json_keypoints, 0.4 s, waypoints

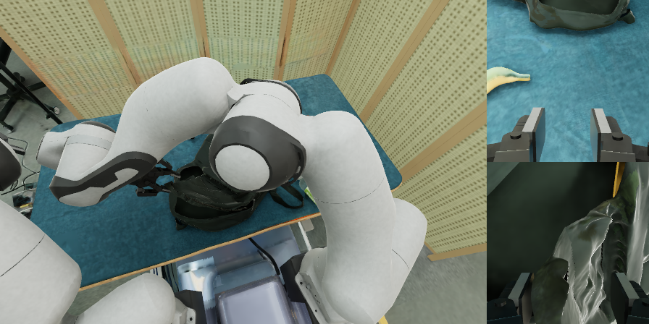R 371 148 151, -7 -65 -75, 50 -68 54, 45. L 493 532 286, -18 -73 -66, -97 23 0, 28. Camera 0 8 808, 50 -14 -86, -27 -96 0
{"right": {"points": [379.4, 226.7, 241.9, 354.5, 170.5, 133.9, 387.1, 126.5, 168.8]}, "left": {"points": [514.3, 619.5, 365.8, 469.8, 537.8, 286.3, 516.4, 526.7, 286.1]}}

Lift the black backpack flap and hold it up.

{"right": {"points": [384.9, 204.1, 260.9, 356.8, 163.4, 146.9, 391.2, 115.4, 174.0]}, "left": {"points": [514.3, 619.5, 365.9, 469.7, 537.8, 286.4, 516.2, 526.7, 286.1]}}
